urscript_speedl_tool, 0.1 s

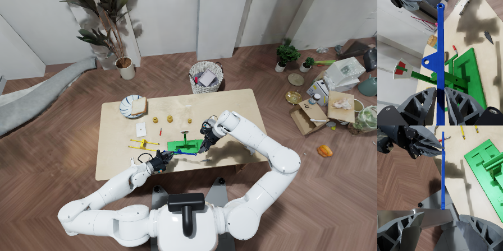R 72 1059 368, -54 79 -30, 29 51 81, 45. L -98 1135 370, 72 34 60, 9 82 -57, 9. Camera 1289, 0 90 44, 100 0 0

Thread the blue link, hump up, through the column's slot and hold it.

speedl(in_tool([-0.007, 0.005, 0.002, -0.02, -0.01, 0.00]), a=5) # right
rq_move(111) # right
speedl(in_tool([-0.003, -0.005, 0.001, 0.04, -0.01, 0.03]), a=5) # left
rq_move(255) # left
